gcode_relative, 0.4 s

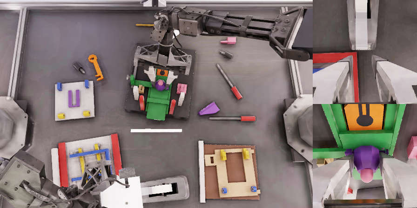R 129 -12 59, -46 10 -88, -19 -98 -1, 27. L -171 84 132, 5 -39 -92, -99 -13 0, 22. Camera -161 14 798, 30 -2 -96, -1 -100 1

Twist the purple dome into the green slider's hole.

T1 G91 G1 X0.0 Y-0.5 Z-1.6 A-0.2 B0.1 C0.2 S42.3
T2 G91 G1 X0.0 Y0.0 Z0.0 A0.0 B0.0 C0.0 S21.0
